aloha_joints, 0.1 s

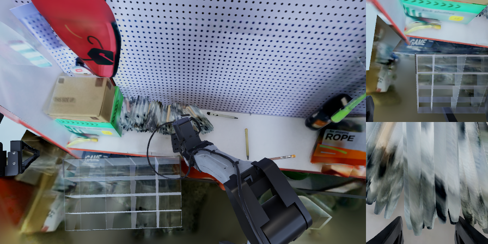R joints 27 111 58 1 6 16, 419 -38 17, 60 19 -78, 18 -98 -9, 49. L joints 34 84 103 -87 15 31, 266 358 297, 45 -1 -89, 0 -100 1, 98. Camera 108 -30 706, 48 -2 -88, -5 -100 0
[0.600, 1.463, 1.804, -1.525, 0.267, 0.543, 1.00, 0.465, 1.931, 1.015, 0.020, 0.106, 0.277, 0.50]

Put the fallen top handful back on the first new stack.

[0.600, 1.463, 1.804, -1.525, 0.267, 0.543, 1.00, 0.456, 1.959, 1.054, 0.006, 0.106, 0.260, 0.50]
